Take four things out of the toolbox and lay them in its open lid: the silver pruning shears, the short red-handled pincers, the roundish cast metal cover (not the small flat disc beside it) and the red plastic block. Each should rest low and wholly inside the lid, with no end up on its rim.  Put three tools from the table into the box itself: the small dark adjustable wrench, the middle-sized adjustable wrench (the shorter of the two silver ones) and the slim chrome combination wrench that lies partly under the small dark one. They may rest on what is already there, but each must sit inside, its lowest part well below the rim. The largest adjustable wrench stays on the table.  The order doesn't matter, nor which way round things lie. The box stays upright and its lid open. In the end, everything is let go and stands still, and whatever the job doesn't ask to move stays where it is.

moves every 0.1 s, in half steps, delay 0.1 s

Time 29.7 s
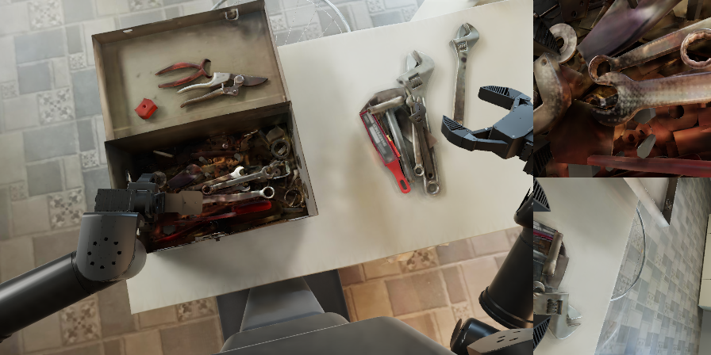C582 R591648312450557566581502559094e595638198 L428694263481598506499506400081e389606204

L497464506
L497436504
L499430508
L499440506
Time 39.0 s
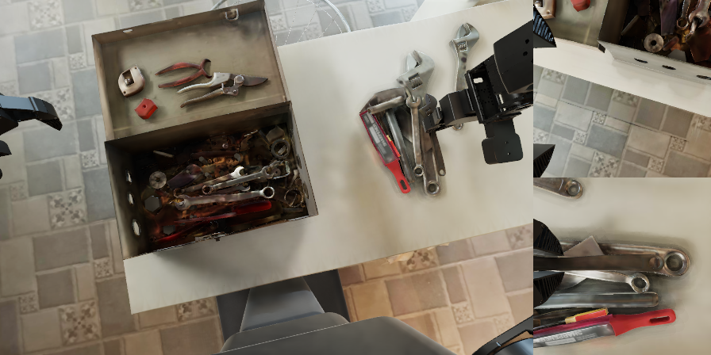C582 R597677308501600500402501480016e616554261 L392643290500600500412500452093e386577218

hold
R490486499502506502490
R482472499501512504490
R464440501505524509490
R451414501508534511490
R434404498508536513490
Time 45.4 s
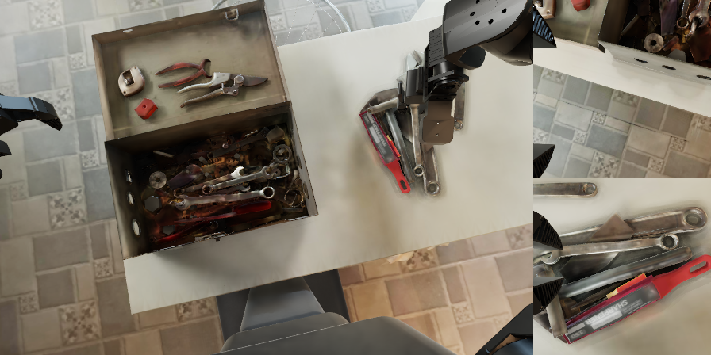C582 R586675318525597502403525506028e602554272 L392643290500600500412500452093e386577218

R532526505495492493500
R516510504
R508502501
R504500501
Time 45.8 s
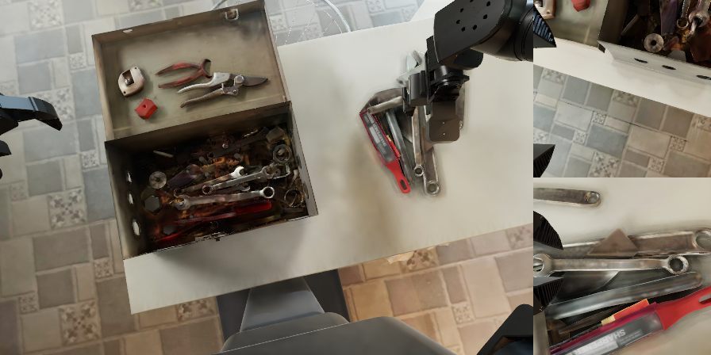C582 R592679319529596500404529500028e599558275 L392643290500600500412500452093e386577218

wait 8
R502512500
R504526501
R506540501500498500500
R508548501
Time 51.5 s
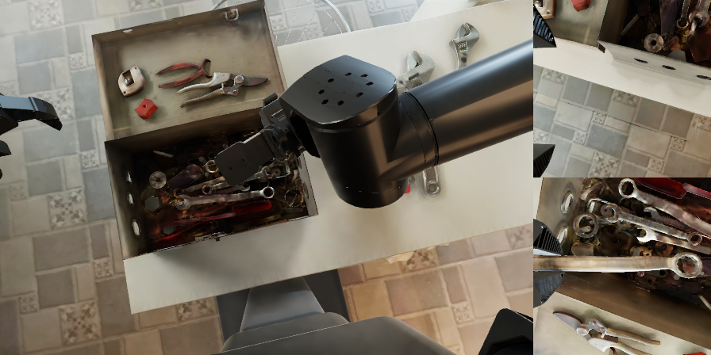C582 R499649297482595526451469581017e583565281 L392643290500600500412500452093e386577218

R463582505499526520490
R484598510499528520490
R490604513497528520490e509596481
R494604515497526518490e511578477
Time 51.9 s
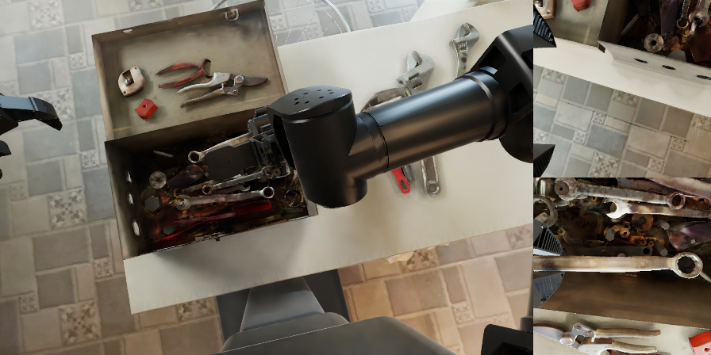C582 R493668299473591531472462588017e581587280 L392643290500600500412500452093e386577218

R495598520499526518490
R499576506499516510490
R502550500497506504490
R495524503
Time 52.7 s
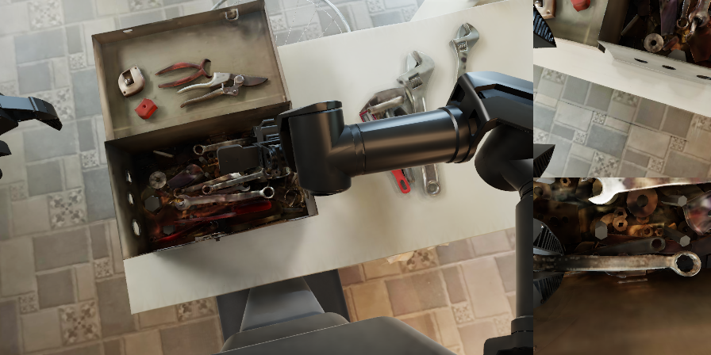C582 R493684301469589533486462591024e582599276 L392643290500600500412500452093e386577218

hold
hold
hold
hold
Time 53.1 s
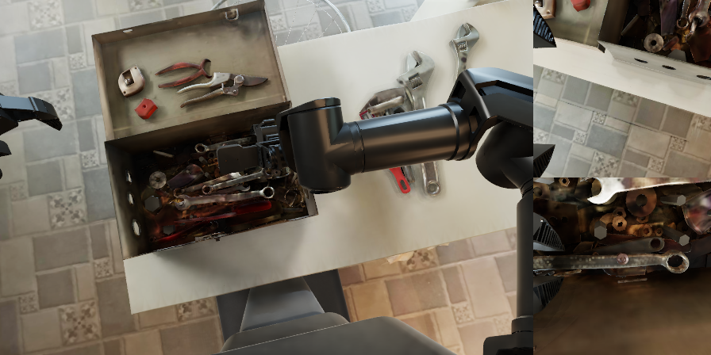C582 R493684302469589533487461591026e582598277 L392643290500600500412500452093e386577218

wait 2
R505486495
R510472489
R509434483502490498500
R509402479503482496500
R504382484503476496500
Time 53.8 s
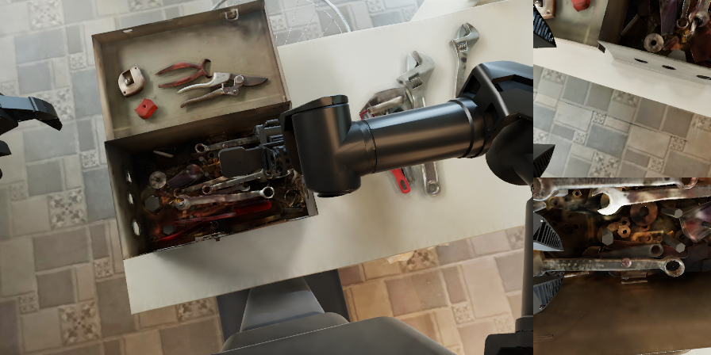C582 R495673298470590531480462590026e585590278 L392643290500600500412500452093e386577218

R506378487503472496500
R526398502507472493500e536376503
R545418513509474491500e548380487
R579452530510478487500
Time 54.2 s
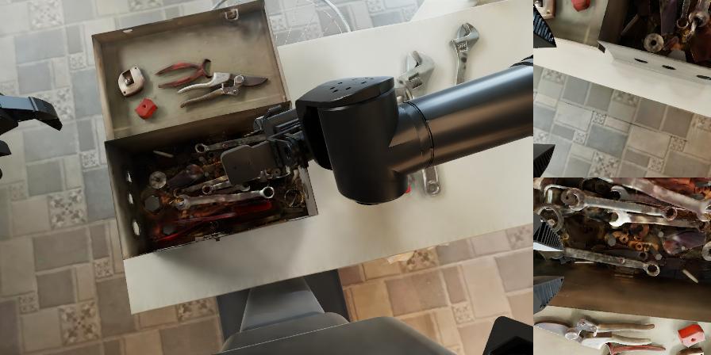C582 R500652297469591527461462584026e593570278 L392643290500600500412500452093e386577218

R597474540510480485500
R615494543509482483500
R619500546509482483500
R623504546509484483505
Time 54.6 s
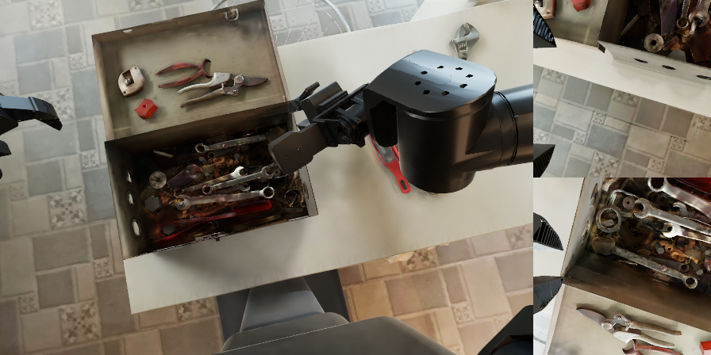C582 R521649306474592529445461574026e609558268 L392643290500600500412500452093e386577218

R622502550509486483505
R622502550507486483505
R620502550507486483500
R620502552509486483500
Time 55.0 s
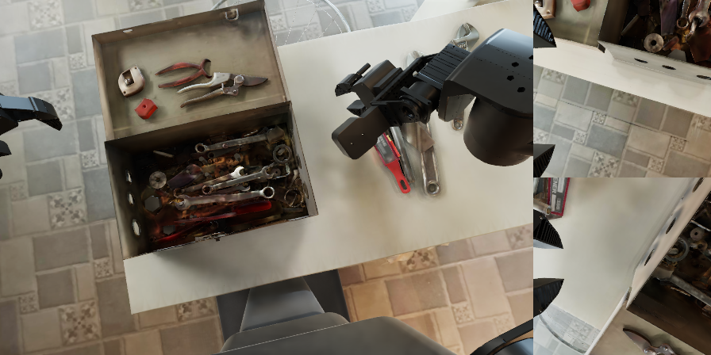C582 R546649316482593532431465563032e623557255 L392643290500600500412500452093e386577218

R620502552508486485500
R620500552506486485500
R621500554507486483500
R620502554507486483500
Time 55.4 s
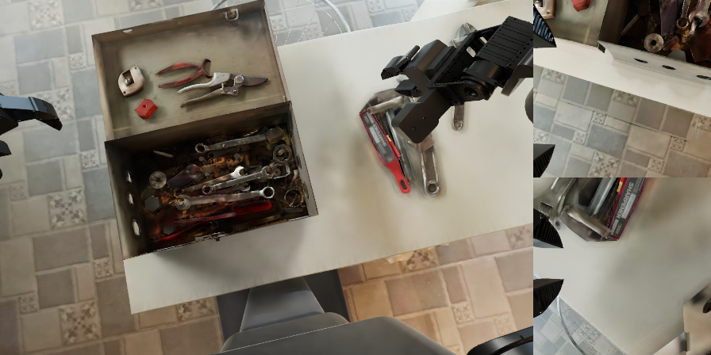C582 R567649325488593535421470553032e629561246 L392643290500600500412500452093e386577218

R618508551505486482500
R610522546504484484500
R605534544504484484500
R600554533501484482500
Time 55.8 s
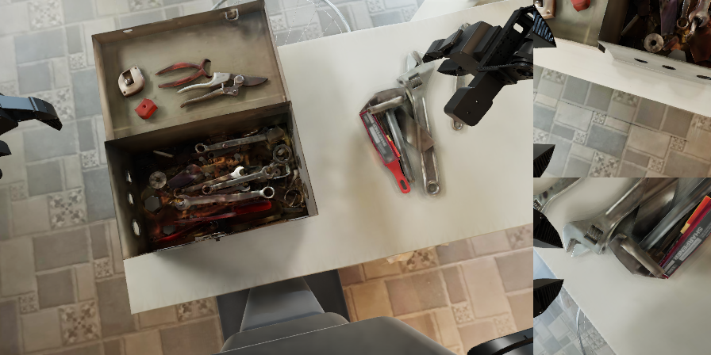C582 R589652336493592538412477541032e629561246 L392643290500600500412500452093e386577218

R595564530501484482500
R591572525498484484505
R592574523498484484505
R594574524499484482500
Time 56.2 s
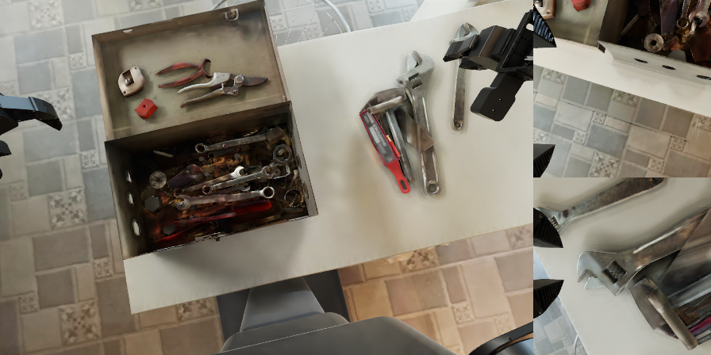C582 R609665345499592540405487527035e622560255 L392643290500600500412500452093e386577218

R594576522497484481500
R584568520496484483500
R574560517498486486500
R553542508497492490500
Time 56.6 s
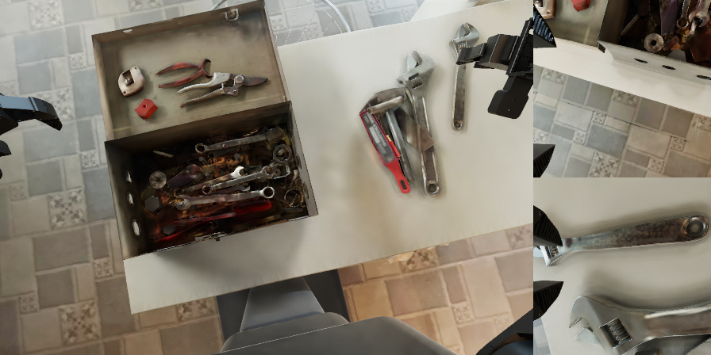C582 R623677350503592539401496517036e615564264 L392643290500600500412500452093e386577218

R538528502497496492500
R518514501
R508506497
R503502496
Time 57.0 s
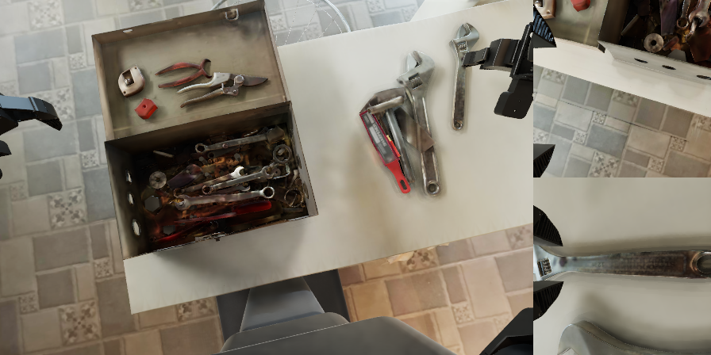C582 R629681351506592539401500514036e611569268 L392643290500600500412500452093e386577218

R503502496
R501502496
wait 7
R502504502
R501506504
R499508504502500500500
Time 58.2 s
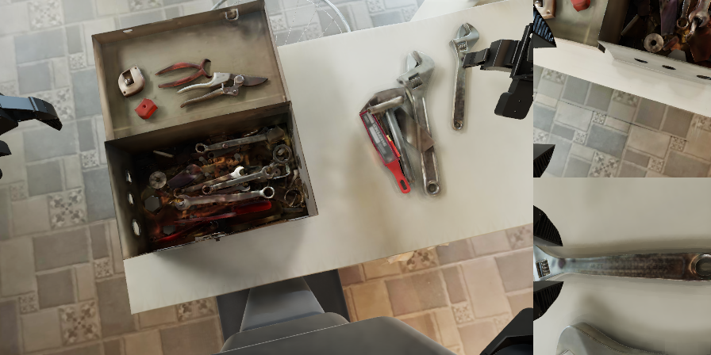C582 R629682351506592539401501513036e611569268 L392643290500600500412500452093e386577218

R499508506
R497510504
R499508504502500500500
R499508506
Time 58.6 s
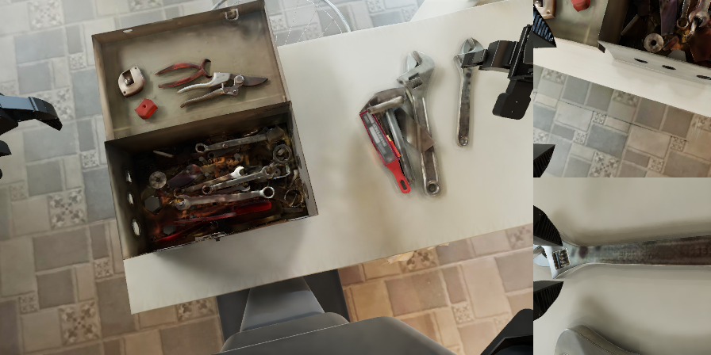C582 R630683352506592540401501513036e610571269 L392643290500600500412500452093e386577218

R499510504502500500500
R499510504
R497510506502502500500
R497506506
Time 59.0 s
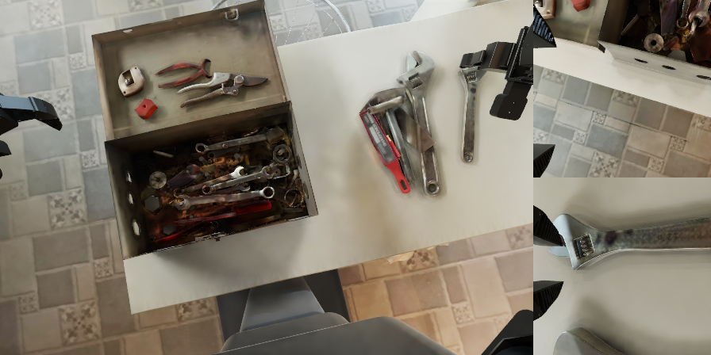C582 R630685353506591541401501514036e610573269 L392643290500600500412500452093e386577218

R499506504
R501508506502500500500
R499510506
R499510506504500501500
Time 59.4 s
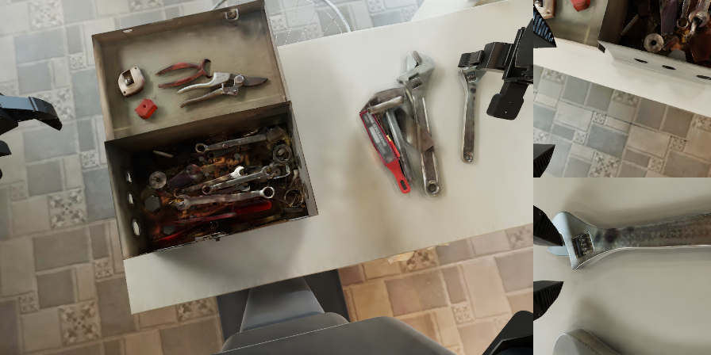C582 R630686353506591542401501514036e609574269 L392643290500600500412500452093e386577218

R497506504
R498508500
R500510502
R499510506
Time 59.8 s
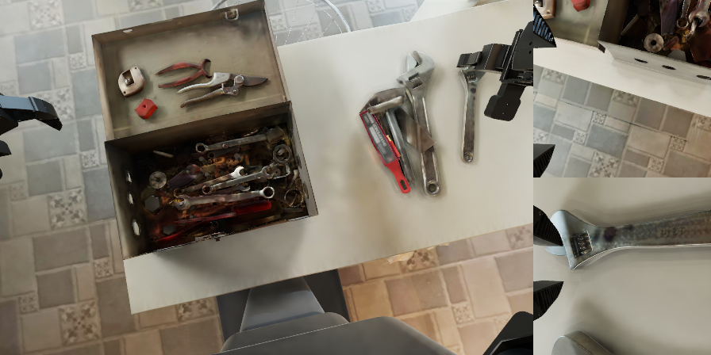C582 R630688354506590543401500514036e609576270 L392643290500600500412500452093e386577218

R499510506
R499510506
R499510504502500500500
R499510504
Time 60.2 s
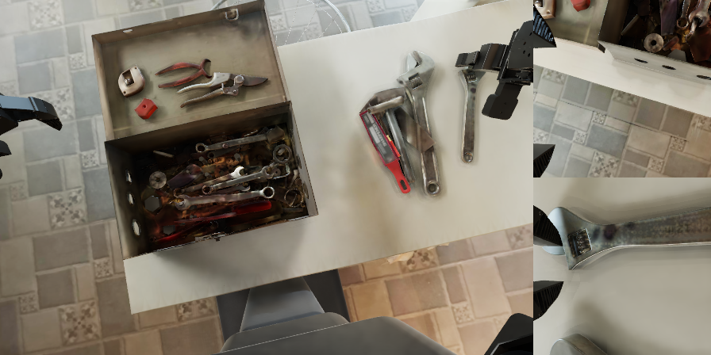C582 R630689356506590544401500514036e607578271 L392643290500600500412500452093e386577218

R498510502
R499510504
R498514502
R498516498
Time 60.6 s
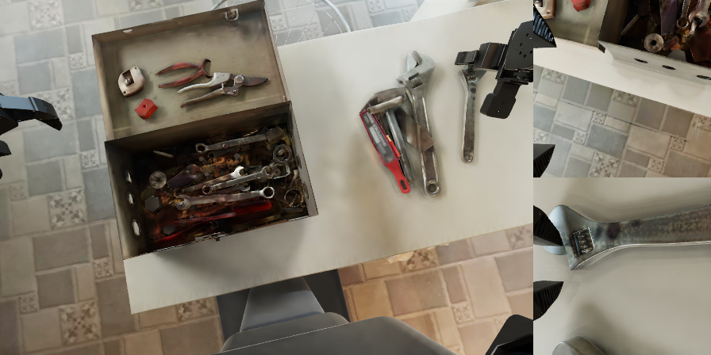C582 R630690358506589545401500514037e606580271 L392643290500600500412500452093e386577218

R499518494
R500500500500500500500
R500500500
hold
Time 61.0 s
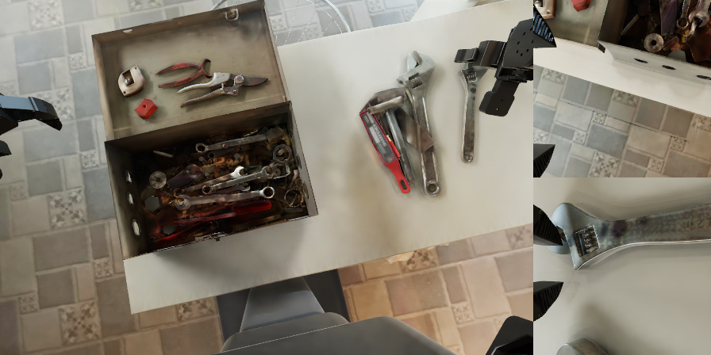C582 R630690359506589546401500514037e605581272 L392643290500600500412500452093e386577218

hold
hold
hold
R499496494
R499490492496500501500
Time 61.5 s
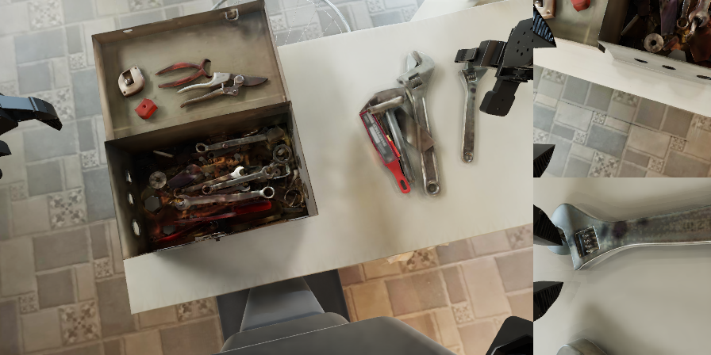C582 R630690359506589546401500514037e604581272 L392643290500600500412500452093e386577218

R503478482488500502500
R505466477484500502500
R509472463484498502500
R510486445482498501500
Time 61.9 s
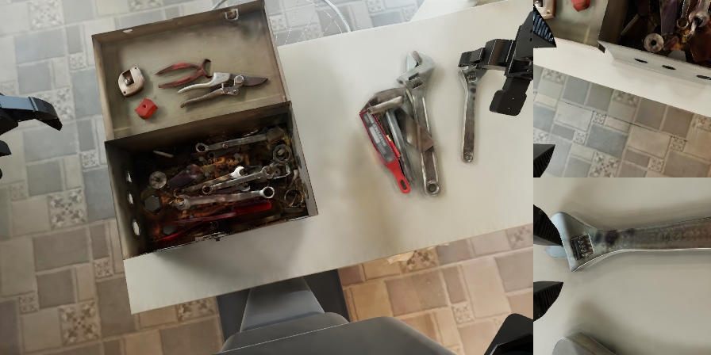C582 R631687353505593537401500513037e605578272 L392643290500600500412500452093e386577218

R510496431477500503500
R508498430479500503500
R511502439482500501500
R511508441482500501500
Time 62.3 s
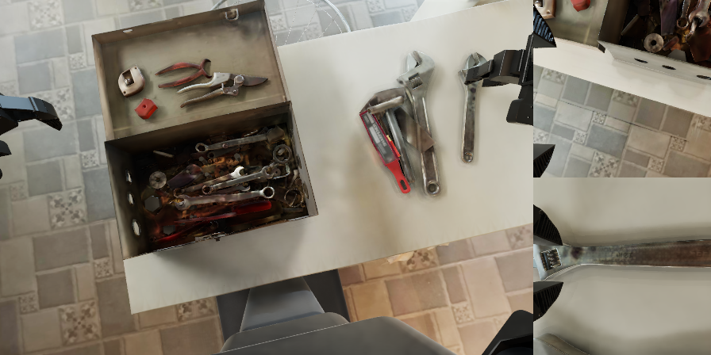C582 R633686339503598522401500513037e607574271 L392643290500600500412500452093e386577218

R506520471490498501500
R505534493
R504534501
R503526505
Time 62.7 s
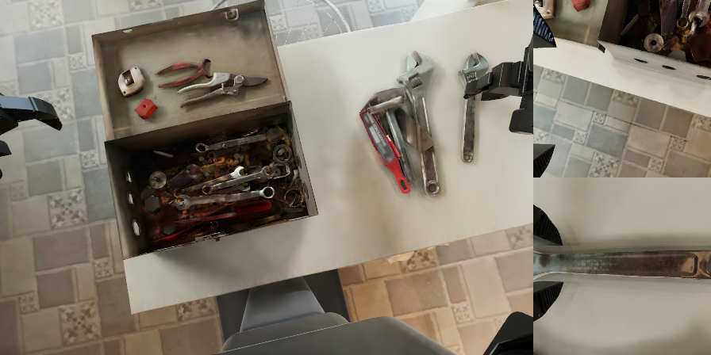C582 R634692333502599515401500512037e606577271 L392643290500600500412500452093e386577218

R501516506
R502510502
R502502502500502500463
R499500504500500500463
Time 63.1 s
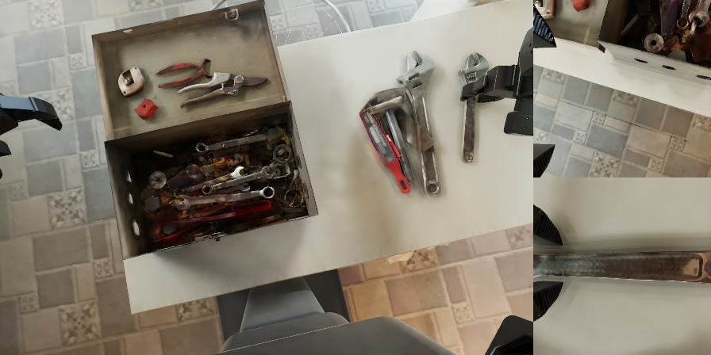C582 R634694334502599515401500513027e604581272 L392643290500600500412500452093e386577218

R499498504502500500474
R500498502502500500477
R500500502500500500477
R500500502500500500477
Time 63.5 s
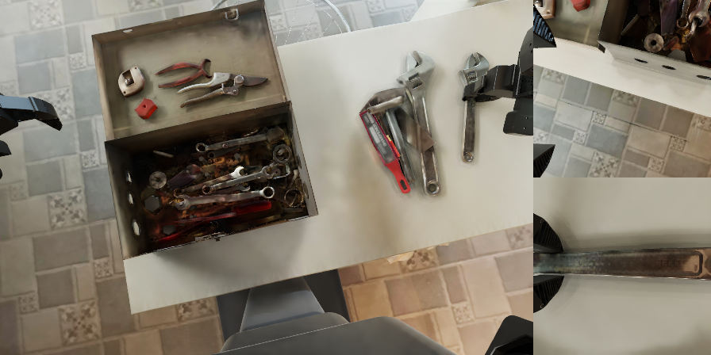C582 R634694334502599516401500513024e604581272 L392643290500600500412500452093e386577218

hold
R500492502
R500484502
R499456504
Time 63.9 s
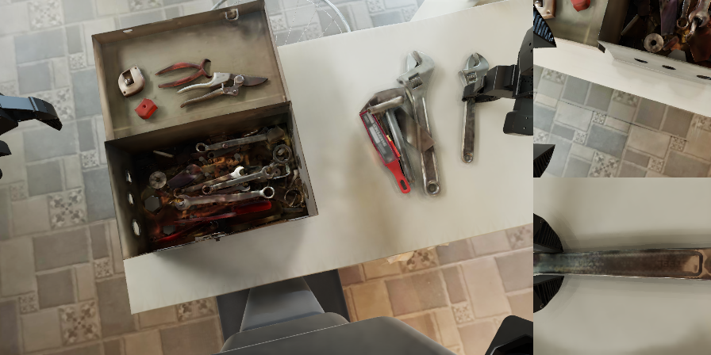C582 R633694333502599515401500513024e605579272 L392643290500600500412500452093e386577218

R503432508
R500436514
R496452512
R499474508
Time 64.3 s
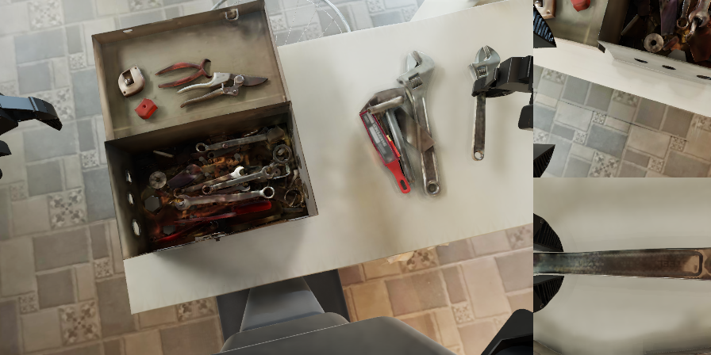C582 R634684333502599515401500513024e608572271 L392643290500600500412500452093e386577218

R503488508
R503494507
R503494507
R503494507
R501494506
R501494508
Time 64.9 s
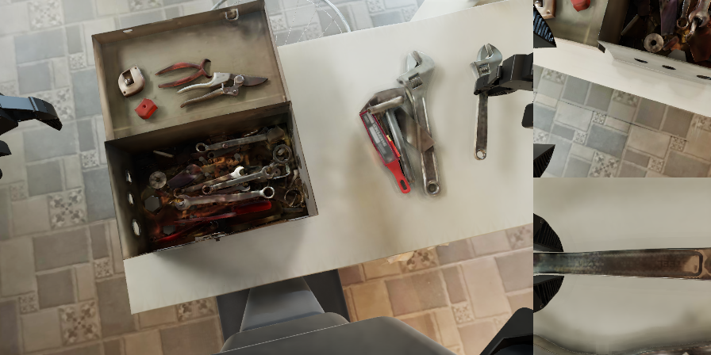C582 R633683333502599515401500513024e608569270 L392643290500600500412500452093e386577218

R503494508
R503494508
R503494507
R503494507
R489484505502502500490
R475472502502504500490
R442448496501512504490
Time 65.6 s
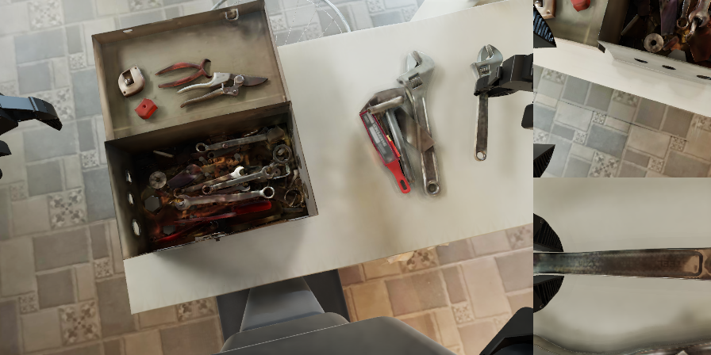C582 R633681332503599514401501514024e610567269 L392643290500600500412500452093e386577218

R417428488499516504490
R397414487501518506490
R391410488501518506490
R391410486501518508490
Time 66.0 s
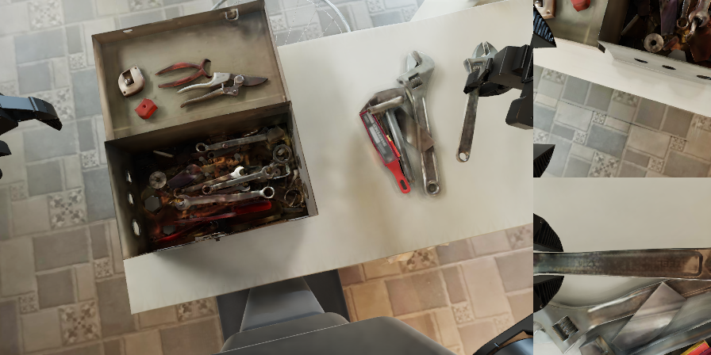C582 R617668327504599511404500527024e616556261 L392643290500600500412500452093e386577218

R391410484501518506490
R391416482501518504490
R388424480501516504490e519482466
R384444475501514504490e511490481
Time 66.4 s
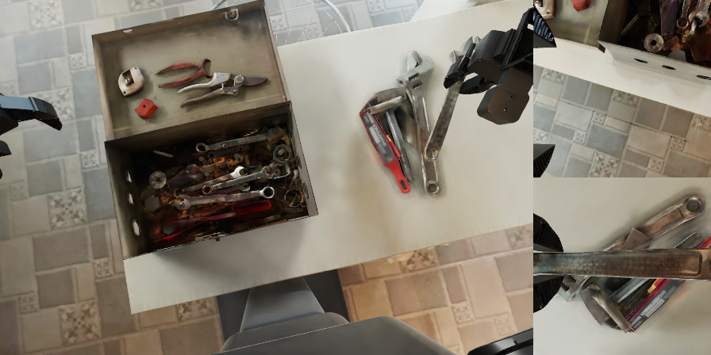C582 R596652322503600509409499542024e621549254 L392643290500600500412500452093e386577218

R374458474501514506490
R369474471499512504490
R369484471500510502490
R370494465500510502490
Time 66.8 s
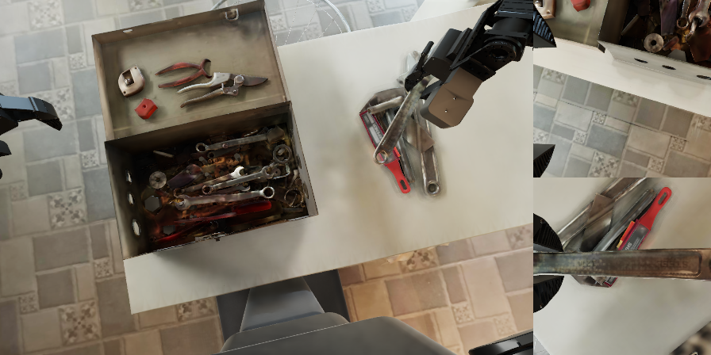C582 R568646316501600508416497554024e617544255 L392643290500600500412500452093e386577218

R370496463500510502490
R370494465498510502490
R370494465498510502490e427492554
R369496467500510502490e422500553
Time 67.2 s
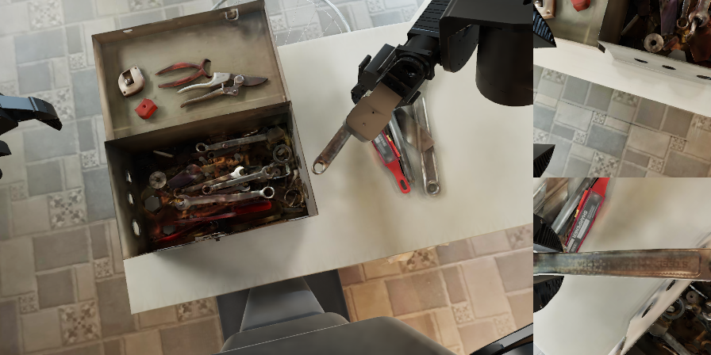C582 R542646308501600506422497562024e603540265 L392643290500600500412500452093e386577218

R366496464500510502490
R365494466500510502490
R367492469500512502490
R369492471502512502490
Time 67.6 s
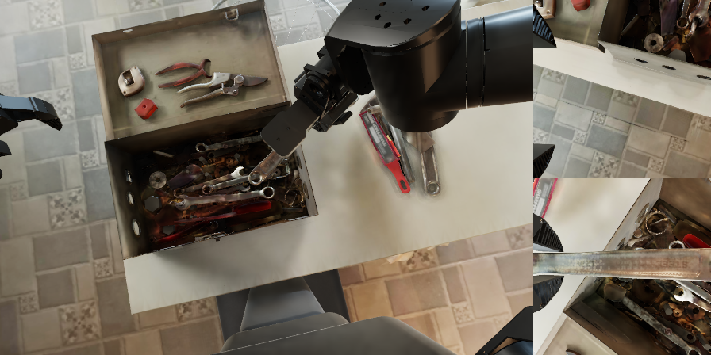C582 R516646300502600504428499570024e584540275 L392643290500600500412500452093e386577218

R367492471501512504490
R377502472499512504490e400536524
R388510478500512502490e406548519
R415536484500512502490
